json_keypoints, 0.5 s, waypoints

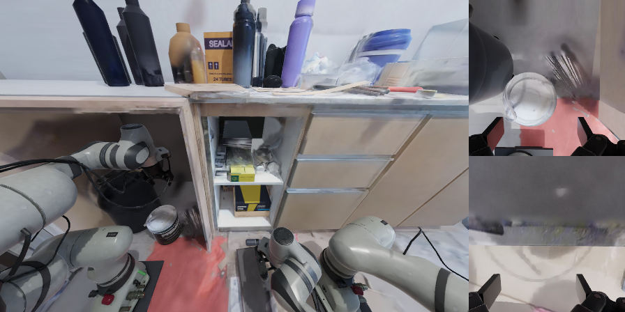R 14 -228 111, 0 -9 -100, 99 10 0, 88. L 305 369 429, 14 1 -99, 1 -100 -1, 88. Camera -223 -4 949, 84 -3 -54, -3 -100 2
{"right": {"points": [13.3, -217.5, 230.4, -39.9, -233.4, 111.1, 67.7, -222.1, 110.6]}, "left": {"points": [288.4, 367.6, 547.5, 305.7, 314.7, 428.2, 304.8, 422.9, 429.1]}}

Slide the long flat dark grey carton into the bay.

{"right": {"points": [14.5, -230.2, 168.1, -39.9, -232.5, 48.3, 67.8, -221.8, 48.1]}, "left": {"points": [288.7, 367.5, 547.7, 305.9, 314.8, 428.3, 304.9, 423.0, 429.4]}}
